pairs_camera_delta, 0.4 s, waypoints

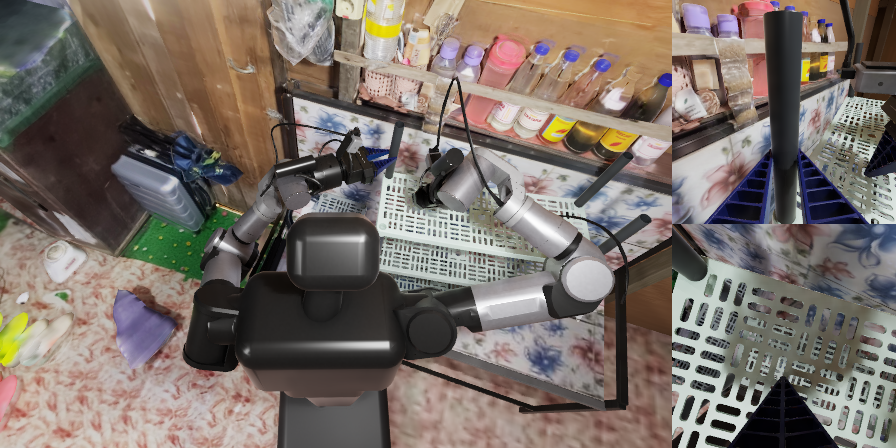R 249 -55 1000, -6 5 100, 99 -12 7, 0. L 147 -182 976, 93 -31 18, 36 80 -48, 24. Camera 1353, 0 -47 -88

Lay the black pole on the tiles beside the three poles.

R: position x=+1 y=+4 z=+2 rotation rx=-0.5 ry=+0.0 rz=+0.2 | L: position x=+0 y=-4 z=-8 rotation rx=-0.2 ry=+0.2 rz=+0.3 grip=-24
